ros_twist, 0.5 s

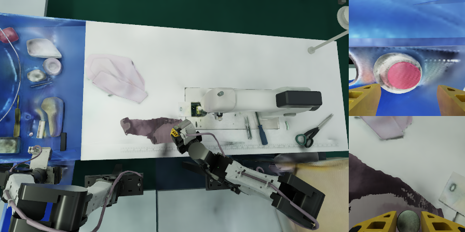R 205 -5 48, 67 44 -59, 55 -83 1, 23. L 49 476 -34, 0 -2 -100, 0 -100 2, 54. Camera 147 197 936, 12 -21 -97, -2 -98 21

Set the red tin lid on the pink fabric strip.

right_twist: {linear: {x: 0.001, y: 0.000, z: -0.027}, angular: {x: 0.00, y: -0.01, z: 0.00}}
right_gripper: {position: 0.018}
left_twist: {linear: {x: 0.001, y: -0.001, z: -0.026}, angular: {x: 0.00, y: 0.00, z: 0.00}}
left_gripper: {position: 0.055}
